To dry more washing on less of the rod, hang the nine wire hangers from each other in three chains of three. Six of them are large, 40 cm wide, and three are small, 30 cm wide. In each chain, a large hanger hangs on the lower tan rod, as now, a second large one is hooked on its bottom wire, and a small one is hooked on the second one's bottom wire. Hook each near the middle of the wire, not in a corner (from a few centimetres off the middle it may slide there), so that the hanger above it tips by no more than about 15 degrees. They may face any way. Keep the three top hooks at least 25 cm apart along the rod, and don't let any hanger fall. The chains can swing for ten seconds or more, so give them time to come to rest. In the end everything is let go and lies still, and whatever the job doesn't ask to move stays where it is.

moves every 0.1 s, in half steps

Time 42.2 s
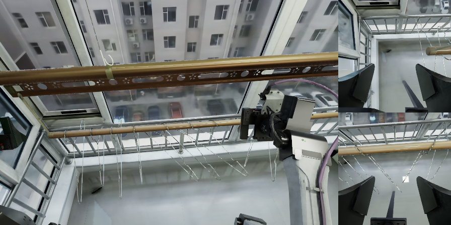C546 R576628353497557582600500503087 L368626344496552585600499505087

R500488472499514499500 L521506488496494496500
R501478443496528496500 L543510475493488493500
R488454416500536497500 L573506460493482493500
R480428397507540496500 L600492453499482496500
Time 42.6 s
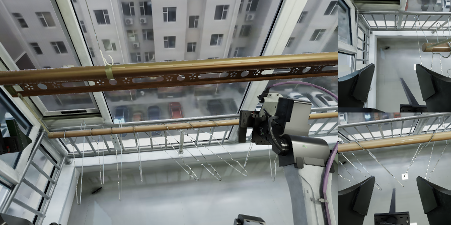C546 R573626347504558581600499496087 L374628341494555583600498509087

R470426418513526499500 L610486446501480499500
R465442442511512500500 L605488442503476497500
R486474469503510500500 L598494440503472497500
R503490486499512499500 L594498439503468497500
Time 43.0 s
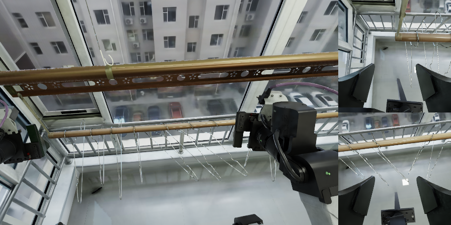C546 R565616338505552586600499495087 L395625334490552585599500511087

R514496492499514499500 L583494442507470499500
R511494494500510500500 L564488446511470500500
R507492496500506500500 L544484457513468502500
R504492496 L534486469511470500500
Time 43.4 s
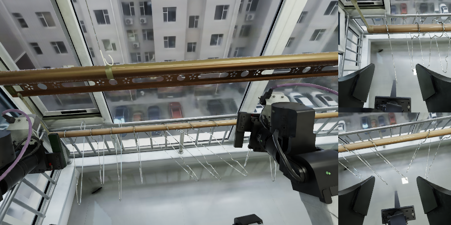C546 R567617337509552585600498491087 L415623326495547588600501506087

R503492497 L530486473513472502500
R501496499 L527480476516476502500
L530478482514488500500
L528480486511496497500
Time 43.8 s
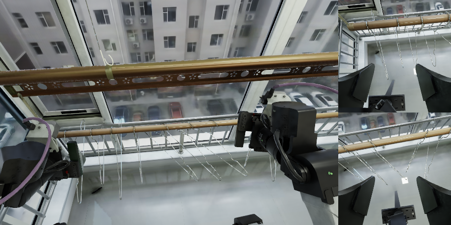C546 R567616337510552585599498490087 L428624322500545589600502499087

L506480492509492497500
L490480496509488497500
L480480500507486499500
L480482500507488499500
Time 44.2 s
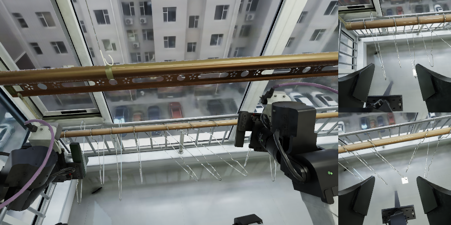C546 R567616337510552585599498490087 L429623322499544590600501500087

L483482500506492500500
L484482501506494500500
L489486500506494500500
L492492500
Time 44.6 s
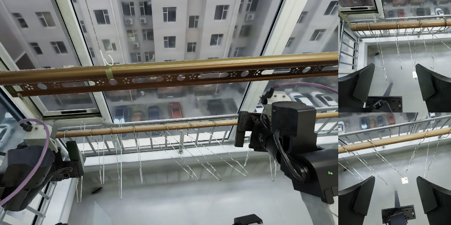C546 R567616337510552585599498490087 L428621322497542591600501503087

L494498500
hold
hold
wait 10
R486518500501476499500 L510526496497494497500
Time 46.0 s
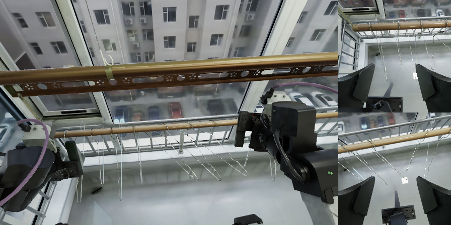C546 R567616337509553585600498491087 L427621322496541591600501504087

R473536501500450497500 L518554490497486494500
R483570497493436499492 L540582483497484494492
R487590498487426498492 L551596481499484493492
R492584500496420499490 L561608477500482492491
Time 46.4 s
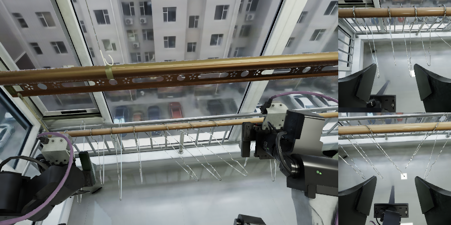C546 R571627336496560580600497507079 L436633319497544590600498505078

R490582504504416499495 L565616472502478490500
R496588501510418499493 L572616474506478489494
R500598497511422500495 L577614475509478489500
R499598493511428503493 L562606489513480493494
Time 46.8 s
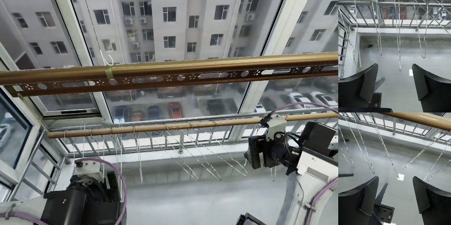C546 R577642337476561575594494535070 L451654314491545589599498510071

R497592491513432504495 L549600502513484499500
R497582497514440506493 L528576517511490500494
R497578503515446507495 L517556523508496506500
R486580511514454509493 L505534526507498504494
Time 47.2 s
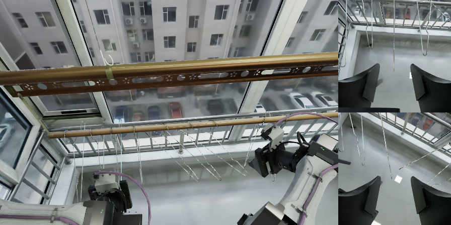C546 R582656339458561567582494557062 L456667315487543589599498516064

R476584515510462510495 L498526527507500507500
R466568514507476513493 L494522525506500509493
R464552518504486513495 L493518524504502510500
R466534517504492513500 L491514523504502510494
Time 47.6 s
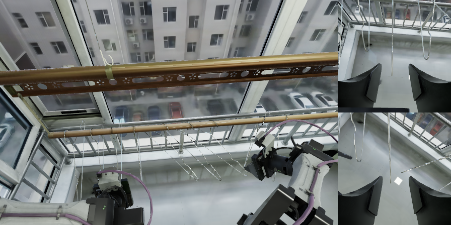C546 R580667341449560562574494567054 L456671318486543589599498517056

R466528514504496513500 L490512521504502510500
R467526512501500513500 L490510521504502507500
R466526511500500514500 L488510522504502507500
R466522511500500514500 L488510522504502507500
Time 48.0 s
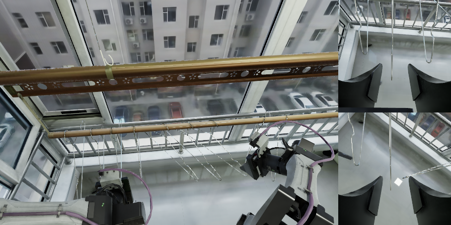C546 R578671343448560561573495568054 L456673321486543589599498517054

R470522510501502513500 L490510521503502509500
R469524508500502511500 L491510520503502509500
R467524507500502511500 L491512520504502507500
R469520508501502510500 L490512521503502506500
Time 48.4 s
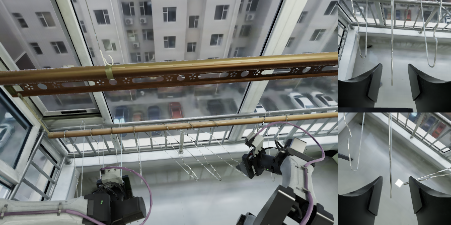C546 R575675346447559561573496568054 L455675323485542590599499516054

R470522507500502508500 L490512521503502506500
R472518502499500507500 L491510520501502504500
R472514500497498508500 L494512517500502506500
R477510494499498507500 L491510517500500506500
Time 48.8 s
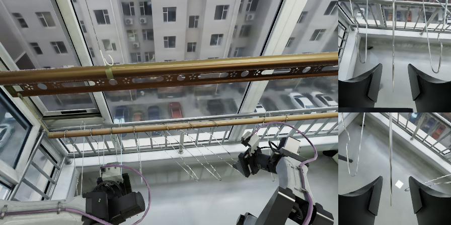C546 R573676348446558561573496568054 L454677326485541590599500517054

R482510490496500507500 L490508515
R483510488496500507500 L491508508
R482510487496500507500 L491508503
R482510487496498507500 L494506500
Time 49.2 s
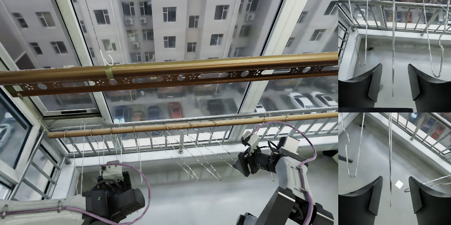C546 R572676348446558561573496568054 L454677328484540590599500517054

R483510486496498507500 L493506499
R486508489497500506500 L493506499
R489504491 L493506499
R492500494 L493506499
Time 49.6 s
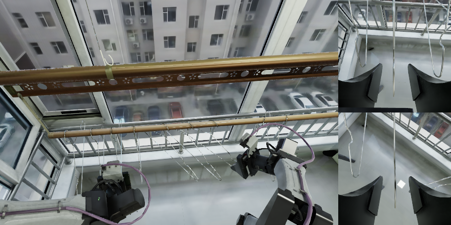C546 R571678347445558560573499568054 L453677328484540590599501517054

R496496499 L496506499
R497498500 L497504500
hold
hold
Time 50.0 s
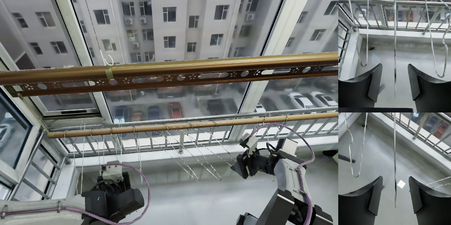C546 R571678347445558560573499568054 L453678328484541590599502516054

hold
hold
hold
hold
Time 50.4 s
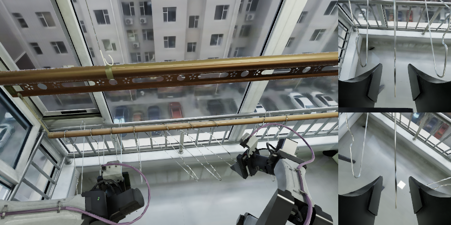C546 R571677347445557560573499568054 L453678328484541590599502516054

hold
R500500500500500500460 L500500500501500501460
R500500500500500500460 L500500500501500501460
R500500500500500500462 L500500500501498501462
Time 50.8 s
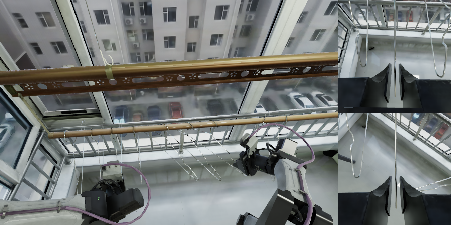C546 R571677347444557560573499568010 L453678328484541590599502516010

R500500500500500500485 L500500500501498501484
R500500500500500500495 L500500500501498501495
hold
hold
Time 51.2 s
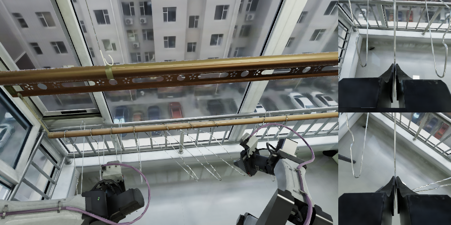C546 R571677347444557560573499568002 L453678328484541590599502517002

hold
R497476500497502500499 L494474494
R493452499494504500499 L489448491499498499498
R491436517497506497499 L489436483500498500498
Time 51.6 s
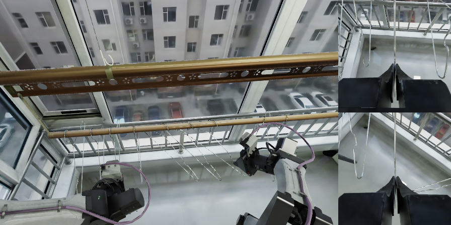C546 R569675347444557560573500568002 L452675327482541590598503518002

R497428537503506494499 L492434474501496499498
R488452545501508496499 L493452462501496499498
R481476549497510497499 L491462453503494500498
R475492561500510494499 L491488448501494501498
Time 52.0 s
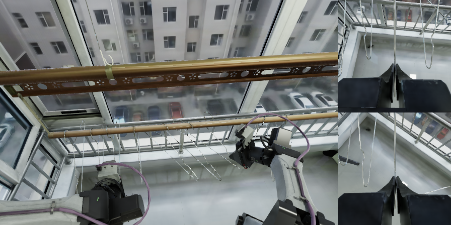C546 R564669351443557559572502569002 L455669321484543589598498518002

R478500572507510493499 L491504445503494503498
R484520569509510492499 L499530450503498500498
R489544561509508492499 L512546458503500494498
R508562528504512487499 L516566479499504496498
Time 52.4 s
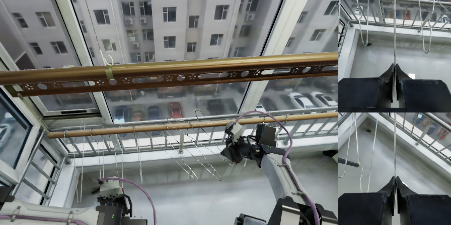C546 R557674356443558558572502570002 L458674314486542590599497517002

R524568505506514483498 L511584494496506501498
R531568486510514485499 L513594502493506499498
R531564481516510485499 L523598503492508497498
R537562481519508487499 L523600506492508497498
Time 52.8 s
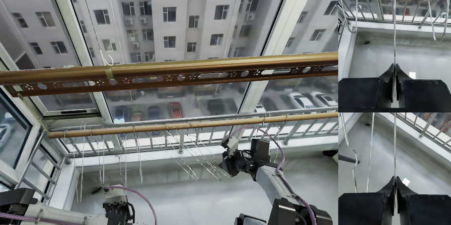C546 R557689348446561557575504567002 L458689313488543589599498515002

R544566485520508489499 L524600507492508497498
R548566486524506488499 L527598507490508496498
R547562488527502488499 L528598506492508494498
R552562491530500488499 L532596507492508494498
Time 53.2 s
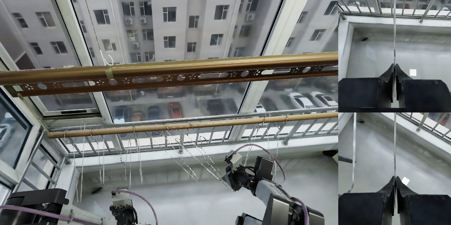C546 R563703341451561562579502561002 L460704314489547588599498513002

R558562491531498486499 L534594509492510494498
R571564498531496483499 L548588515494512491498
R582562504531494481499 L561584516496514490498
R579568501527494485499 L573578521497518491498
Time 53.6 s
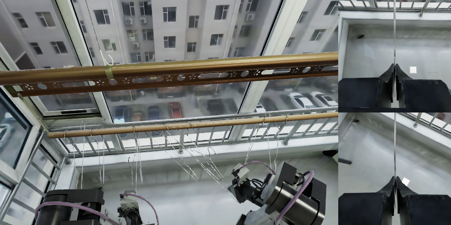C546 R571717334453559566582502557002 L464720316492549587600499509002

R575572494520496489499 L579572524497522494498
R581570502517496492499 L594556528500528494498
R582570504514496492499 L603546531503532497498
R586570511511494494499 L607532532504536496498
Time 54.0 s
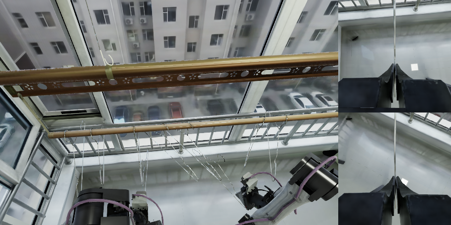C546 R585730333456557569584499554002 L473731319501550586600501499002

R579570507504494501499 L606522531504538499498
R575564511500494508499 L601512532503540500498
R571558512497494514499 L603506531501540501498
R563546513496494518499 L604490532500542500498
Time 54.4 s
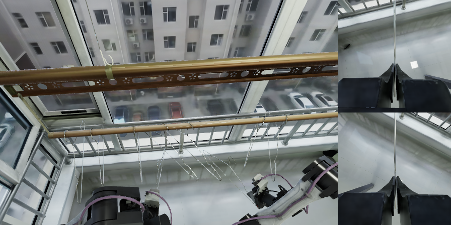C546 R603740339458557570583494555002 L486735323513551585599502483002

R559538515496494521499 L607478532500542497498
R556522515495496524499 L589462528500542497498
R556510515497496528499 L570452523501544501498
R552474516495500527499 L554426520509542497498
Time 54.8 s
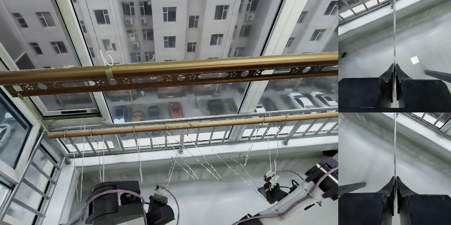C546 R621744346456556570582492557002 L494734327525554581594506467002

R549446519494504525499 L555394522516540487498
R528422514491506525499 L544388519519530482498
R524410516490506521499 L531398517517522480498
R524392519488506517499 L525428512513514485498
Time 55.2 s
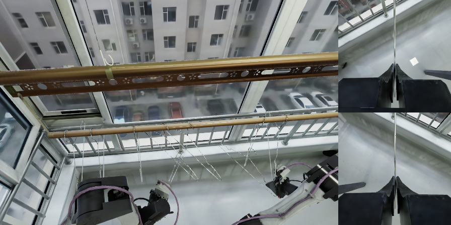C546 R629736349456556570583496555002 L496723328535549580590505458002

R529380524489508511499 L523450509510510487498
R521396524493504507499 L527460507507510487498
R507418521494502506499 L527462507506508486498
R496452510491500508499 L527462507506508486498
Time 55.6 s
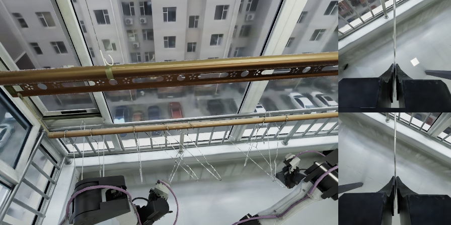C546 R635721354459556572584494554002 L496722329535549580590506456002

R490474498491502511499 L527462507506508486498
R493482496491500508499 L524466507506506486498
R496484496493500507499 L520472506504504487498
R496484496494500506499 L511484503503502492498
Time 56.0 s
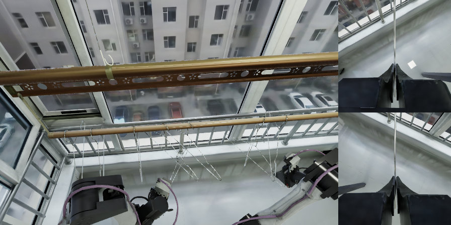C546 R634721355457556571584497553002 L498718329540545580589503454002

R497484497496500504499 L504494501
R497486497
R497490497
R500492497
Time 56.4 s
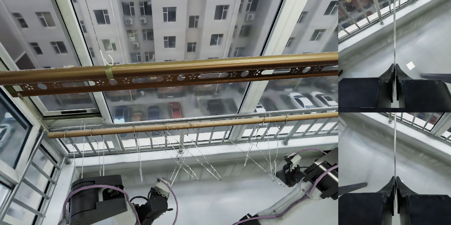C546 R634719354457556570585499553002 L499717330541544580589501454002

hold
hold
hold
hold
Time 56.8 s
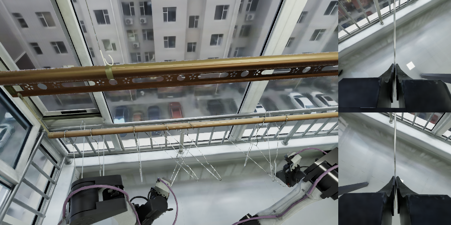C546 R634719354456557570585500553002 L499717330541544580589501454002

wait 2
R516502490499498501499 L518512513497502506498
R529500481497496506499 L538522527496504510498
R553504477499496504499 L559518543497502508498
R557522470499498507499 L565522546497502508498
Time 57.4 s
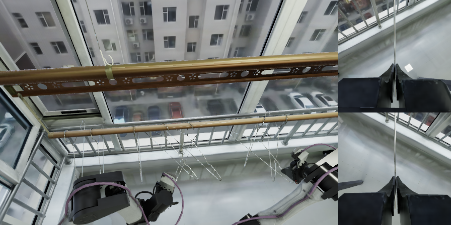C546 R643713355458557570583494555002 L506714335542541581589498454002

R534558466496502510499 L545534532499502507498
R516578473496502510499 L529544522499500504498
R486590483496502513499 L501566501499500507498
R475596491497500511499 L487576490499500507498
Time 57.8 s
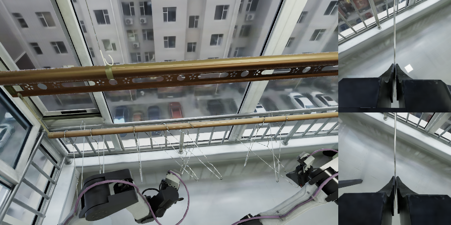C546 R647718352458557571585496553002 L510719339541542581589499455002

R477582494497500508499 L486566489499502507498
R479570496497500506499 L489556489499504507498
R480560497 L493538490
R480556497497500506499 L496530490
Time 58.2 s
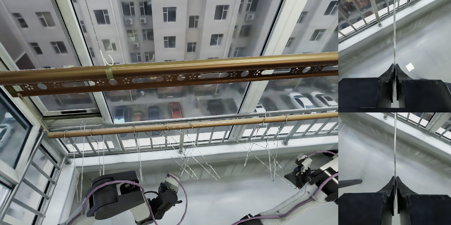C546 R647721353458557571584495553002 L509725338541543581589500455002

R480554494496500507499 L497526491
R479552493497500508499 L494526491
R479552493497500508499 L494528491499502504498
R479552493497500508499 L493528490497502506498
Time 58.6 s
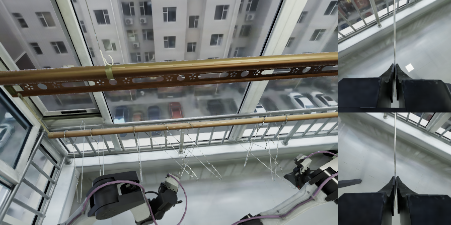C546 R647723352458557570584496553002 L509725338541543581589500455002

R480546491497500508499 L494524491497502506498
R487528496 L497514494
R497508500 L499508496
R501504499 L499508496
